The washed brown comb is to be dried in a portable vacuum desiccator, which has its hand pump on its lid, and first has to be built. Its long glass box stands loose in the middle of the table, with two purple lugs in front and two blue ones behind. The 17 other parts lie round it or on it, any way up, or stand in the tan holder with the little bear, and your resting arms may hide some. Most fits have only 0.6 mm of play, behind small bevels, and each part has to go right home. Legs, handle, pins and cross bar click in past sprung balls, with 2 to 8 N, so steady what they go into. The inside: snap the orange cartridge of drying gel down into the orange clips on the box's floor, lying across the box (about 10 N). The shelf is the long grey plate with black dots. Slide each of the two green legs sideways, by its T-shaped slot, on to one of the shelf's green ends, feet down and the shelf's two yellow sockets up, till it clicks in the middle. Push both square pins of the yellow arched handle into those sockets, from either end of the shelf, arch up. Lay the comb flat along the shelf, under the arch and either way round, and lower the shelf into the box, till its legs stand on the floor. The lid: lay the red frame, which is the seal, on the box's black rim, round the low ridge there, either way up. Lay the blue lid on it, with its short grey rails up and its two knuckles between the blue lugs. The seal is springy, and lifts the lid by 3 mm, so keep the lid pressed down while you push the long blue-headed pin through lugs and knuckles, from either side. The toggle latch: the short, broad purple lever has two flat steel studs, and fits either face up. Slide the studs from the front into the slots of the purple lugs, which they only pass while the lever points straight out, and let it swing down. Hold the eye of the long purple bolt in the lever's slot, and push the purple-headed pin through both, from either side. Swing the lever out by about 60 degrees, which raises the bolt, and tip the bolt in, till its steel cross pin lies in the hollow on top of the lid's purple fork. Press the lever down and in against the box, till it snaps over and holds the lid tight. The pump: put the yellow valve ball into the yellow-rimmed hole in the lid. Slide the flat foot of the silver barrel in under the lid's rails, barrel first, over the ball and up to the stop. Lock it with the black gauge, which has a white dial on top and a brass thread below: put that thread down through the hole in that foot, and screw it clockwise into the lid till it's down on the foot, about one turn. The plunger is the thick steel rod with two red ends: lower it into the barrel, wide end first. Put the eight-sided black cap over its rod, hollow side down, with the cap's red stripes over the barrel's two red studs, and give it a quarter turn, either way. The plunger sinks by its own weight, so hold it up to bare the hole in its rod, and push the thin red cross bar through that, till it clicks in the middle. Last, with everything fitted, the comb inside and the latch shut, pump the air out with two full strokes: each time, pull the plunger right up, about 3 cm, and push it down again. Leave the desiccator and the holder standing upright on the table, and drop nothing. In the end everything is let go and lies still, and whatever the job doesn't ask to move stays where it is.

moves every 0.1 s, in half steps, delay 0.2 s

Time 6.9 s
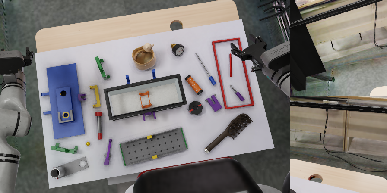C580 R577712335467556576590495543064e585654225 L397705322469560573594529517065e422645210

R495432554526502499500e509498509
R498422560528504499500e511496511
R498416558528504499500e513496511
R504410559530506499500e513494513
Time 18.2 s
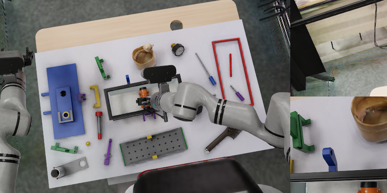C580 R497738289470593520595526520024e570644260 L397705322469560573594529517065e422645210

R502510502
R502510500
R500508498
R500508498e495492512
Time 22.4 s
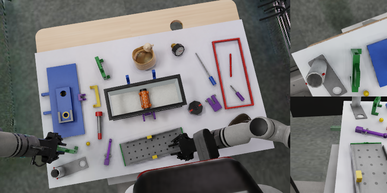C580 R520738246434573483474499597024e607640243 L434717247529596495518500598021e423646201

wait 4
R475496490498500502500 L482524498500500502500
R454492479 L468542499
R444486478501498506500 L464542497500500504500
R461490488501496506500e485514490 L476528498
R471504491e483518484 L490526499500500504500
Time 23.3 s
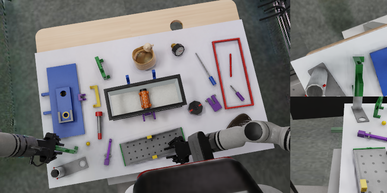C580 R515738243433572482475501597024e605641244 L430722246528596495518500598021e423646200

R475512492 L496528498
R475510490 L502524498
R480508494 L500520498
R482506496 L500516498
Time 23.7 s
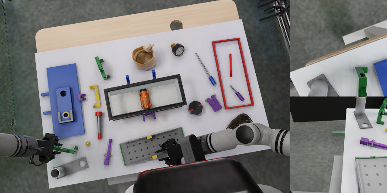C580 R510738241432571481474500596024e602644242 L428727246526596495519500598021e423646201

R486506499e489512487 L502512498
R488506497e490512483 L504512498
R490506495 L504512498
R488506497 L502512498
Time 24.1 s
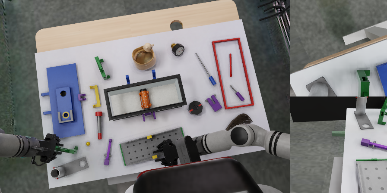C580 R507740240432571481473500596024e599645241 L428730246526597495518500598021e424647201

R490506499 L502512498
R492502499500500502477 L502508498500500500480
R494500499500502502477 L502504500500500500480
R496500500500502500488 L502502498500500500490
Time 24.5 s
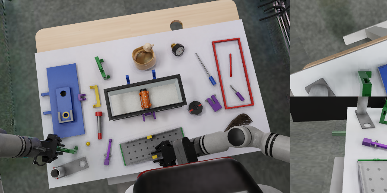C580 R506741240432571481473500596018e598647240 L429732246526596495518500598016e424647201

R498500500500500500491 L502500498500500500494
R500500500500498500491 L502500498500500500494
R500500500500500500491 L500502500500500500494
hold
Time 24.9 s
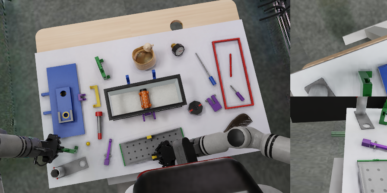C580 R505741239432571482474500597010e598647239 L429733246526597496518499598007e425647200

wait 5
R498466500 L504466498
R498434500 L506430499498502500494
R511410527504494500491 L554438499500526500494
R523400548506492501491e548444543 L604458502500548500494
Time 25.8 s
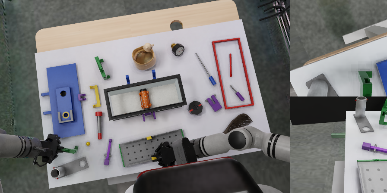C580 R504737238432571481476502597010e600644242 L430728246526596495518500598007e425647200

R538420586506490499491e536446540 L634472503500556498494
R550446603502490498491 L630476505502556500494
R551454617500492498491 L632478503500556500494
R547454613498492498491 L634478505500556500494
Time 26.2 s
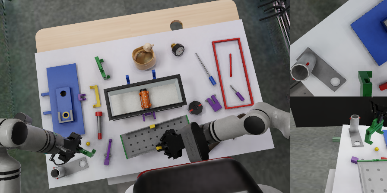C580 R510719251432571479470499595010e608634251 L450719246523597487549500587007e428649206

R526472565 L634476507502556498494e537494590
R504490517 L634476507502558498494e543484601
R499498494 L630476509502560500494
R496496500 L636474507502558498494
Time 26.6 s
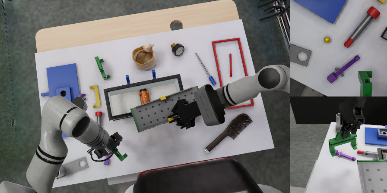C580 R517712268434572477466499594010e608628259 L477715246516596479579500561007e438650220

R496496500 L582484502500534498494
R496498500 L528494501500510500494e512488523
Le491492511
R498498500
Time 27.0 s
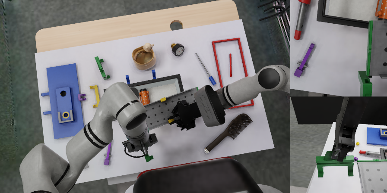C580 R517712268434572476466500594010e608628259 L498711246510596476594499535007e451647235

R496498500
R496498500
R496498500
R498498500
R498498500
R498498502
hold
R496496500
R496496500
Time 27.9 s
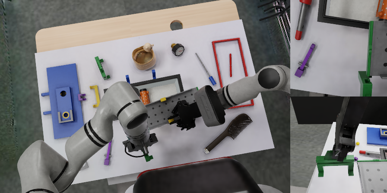C580 R517712268434572476466500594010e608628259 L498711247509597476594500534007e450646236

hold
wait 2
L500500502498502498494
L497502506496502498494
L497502510
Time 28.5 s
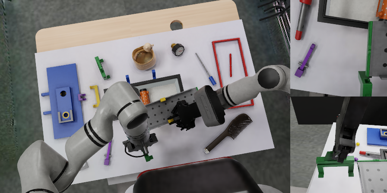C580 R517712268434572476466500594010e608628259 L497711247509596475594500534007e450646236

L499500510e477478526
L499498508e473474530
L493498511
L495500510
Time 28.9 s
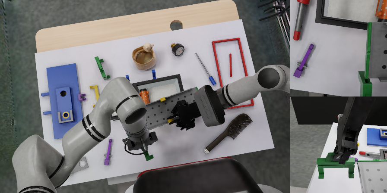C580 R517712268434571476466500594010e608628259 L497712248510596474594500534007e448644239

L497500510
L497500512e484478523
L495500514e479474526
L492500517
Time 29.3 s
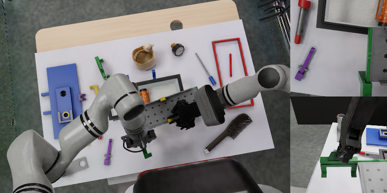C580 R517712268434571477466500594010e608628259 L497712249510596473594500533007e446641242

R501500494 L494500516
R503500492 L494500516
R503500494 L492500517e489482515
R500502500 L494500516e488480517
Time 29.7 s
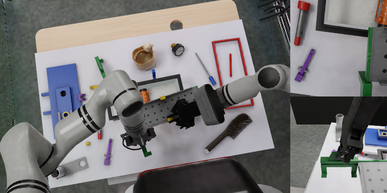C580 R517712269434571477466499594010e608628259 L496712251510596473594500533007e444638245

R500502504 L495500512
R500500504 L497500510
R500502504 L497500510
R500502504 L497500512
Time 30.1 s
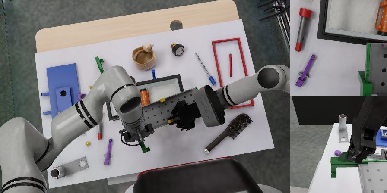C580 R517712267434571476465500594010e608628259 L495712253510596474594500534007e443635247

R500500504 L497500510e493484511
R500500504 L497500510e493482513
R500500504 L495500512
R500500504 L497500512
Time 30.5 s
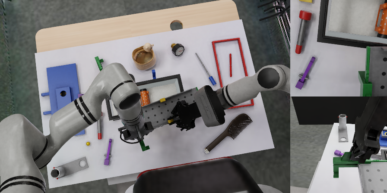C580 R517712267434571476465500594010e608628259 L495712255510596474594500534007e442634249

R500500504 L497500508
L497498510
L497498512
L497500514
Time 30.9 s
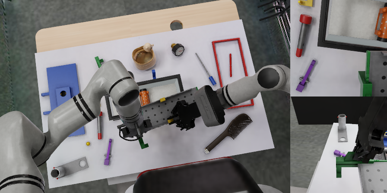C580 R517712268434571476466500594010e608628259 L494712257510596474594500533007e442632250

L497500512e495486510
L495500514e495484512
L494500518
R502502496 L492500519
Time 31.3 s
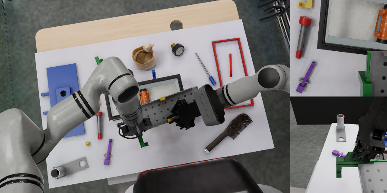C580 R517712269434571477466499594010e608628259 L494712258510596473594500533007e442631251

R503502494 L500500500500500500494
R503502492 L500500500
R503502492
R503502494 L498500504
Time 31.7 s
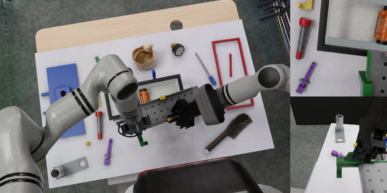C580 R517712269434571477467499594010e608628259 L494712258510596472594500533007e442630252

R503502494 L498500504
R503502494 L497500508
R503502494 L495500514
R502502496 L494502518
R503502494 L494502516
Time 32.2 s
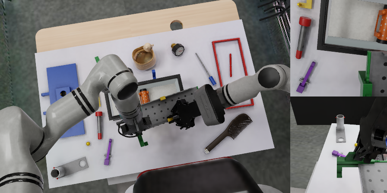C580 R517712269434571477467499594010e608628259 L494711258510595472595500533007e442630252

R503502492 L494500518
R503502492 L494500522
R503502492 L492502523506500501494
R505504488 L492502519
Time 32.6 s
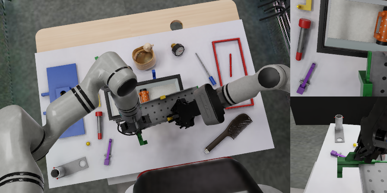C580 R516712270433571478467499594010e608628259 L493712259510595471595500532007e443629252

R505504488 L492502523
R505504486 L492502525e497486510
R503504486 L489500527e497484510
R504504484 L489500527506498503494
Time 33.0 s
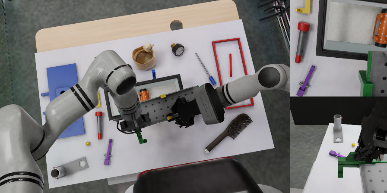C580 R516712270433571478468498595010e608628259 L493712260511595471595499531007e443629253

R506504482 L489502527506498503494
R506504480496494500491 L489502527506498501494
R506504480496494500491 L489502529506496501494
R506504478496496498491 L489502527506496503494
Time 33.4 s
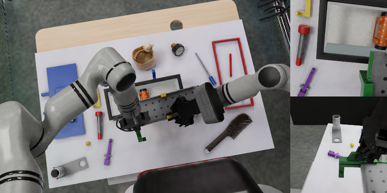C580 R516711271433571479468498595011e608628259 L492711262510595471595499531007e443627254

R506504476496496498490 L489502527506496503494
R506504476496494498490 L500500500500500500494
R506506475494494497490 L500500500
R506506478496494498490 L499500506
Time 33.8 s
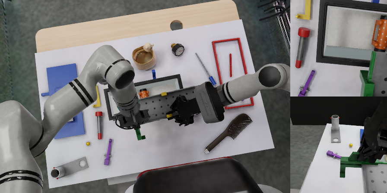C580 R516711271433571479468497595011e608628259 L492711263511595472595499531008e443627254

R506506482 L497500512
R506506482 L497500512
R506506484 L499500512
R506506484 L497500514
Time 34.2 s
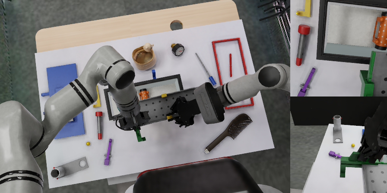C580 R516711270433571478468498595011e608628259 L492711262511595470595499531007e443627254

R506506484 L496500518
R506506484 L496500520
R506506482 L496500522
R506506482 L496500522
R506506480 L496500522
R506506480496496498490 L496500524
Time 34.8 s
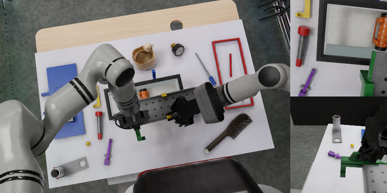C580 R516711271433571479468498595011e608628259 L492711263511595470595499530007e443626254

R508506479496496498490 L496500524
R508506477496494498490 L496500526
R508506477496494498490 L496500526
R508506477496494498490 L496502526506498501493
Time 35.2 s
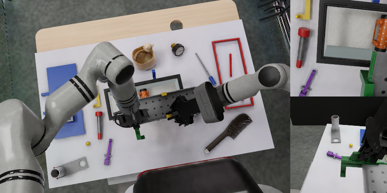C580 R516711271433571479469498595011e608628259 L492711264511595469595499530008e444626255

R508506477496494498490 L496502526506498501493
R508506477496494498490 L495502528506496501493
R508506475496494498490 L495500530506496501493
R508506475496494498490 L495500530506498501493
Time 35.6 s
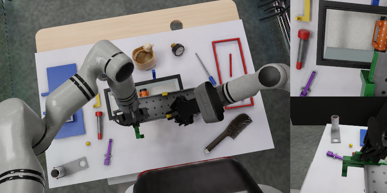C580 R516711272433571480469497595012e608628259 L491711265511594469595499530008e444626255

R508506475496494498490 L495502528506498501493
R509506473494494497490 L495502528506496501492
R509506473494494497490 L495500530506496503492e499486508
R509506473494494497490 L495502530506498503492e501484508
